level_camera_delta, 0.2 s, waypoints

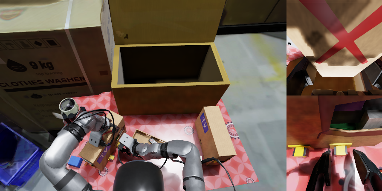R -111 875 282, -70 61 37, 48 1 88, 40. L -153 741 324, 17 93 33, -88 0 47, 72. Camera 899, 0 83 55, 100 0 0

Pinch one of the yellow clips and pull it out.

R496505503499500500494 L500499501500500500459
